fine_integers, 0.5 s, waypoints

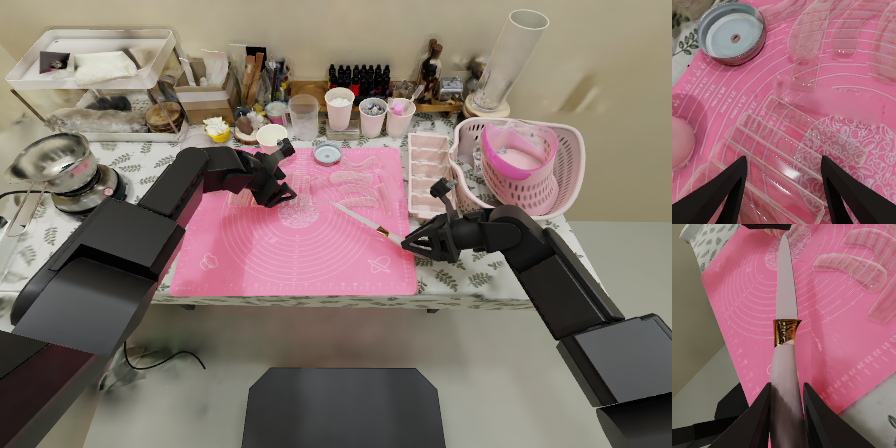R 483 -120 69, 13 79 -60, 72 -49 -49, 24. L 648 142 30, 35 -52 -78, -87 -49 -7, 58. Base. Camera 219 24 594, 50 0 -87, 0 -100 0
48266,-11995,6928,-21213,-8229,-5858,2369,64833,14155,2954,23381,-14018,8697,5779,0,0,0

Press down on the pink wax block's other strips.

50265,-11488,7928,-19433,-3750,-2228,0,64433,14154,1954,23376,-14064,8516,5758,-3,10,0
